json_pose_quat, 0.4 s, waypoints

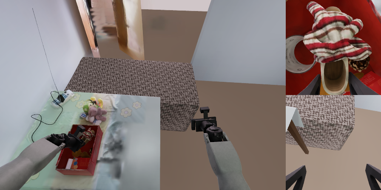R 584 -286 234, 76 -7 -65, 2 -99 14, 89. L 483 450 114, 33 -22 -92, -54 -84 1, 40. Base. Camera 159 62 995, 63 0 -78, 1 -100 0
{"right": {"position": [0.584, -0.286, 0.234], "rotation": [0.059, 0.906, 0.040, 0.417], "gripper": 0.089}, "left": {"position": [0.483, 0.450, 0.114], "rotation": [0.059, 0.940, -0.274, 0.192], "gripper": 0.040}, "base": [0.000, 0.000, 0.000]}

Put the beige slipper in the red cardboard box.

{"left": {"position": [0.485, 0.447, 0.110], "rotation": [0.060, 0.940, -0.274, 0.193], "gripper": 0.035}}
